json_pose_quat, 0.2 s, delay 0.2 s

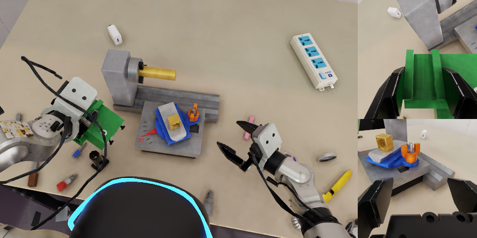R 349 -74 92, 44 87 -22, 89 -45 -1, 70. L 286 236 176, 75 7 -65, -24 -90 -37, 44. Camera 46 -38 710, 44 13 -89, 28 -96 0
{"right": {"position": [0.349, -0.074, 0.092], "rotation": [0.331, -0.666, -0.407, -0.529], "gripper": 0.070}, "left": {"position": [0.286, 0.236, 0.176], "rotation": [0.124, -0.889, 0.190, -0.397], "gripper": 0.044}}

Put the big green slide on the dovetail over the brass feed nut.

{"right": {"rotation": [0.330, -0.666, -0.408, -0.530]}, "left": {"position": [0.255, 0.119, 0.150], "rotation": [-0.132, -0.867, 0.305, -0.371], "gripper": 0.000}}
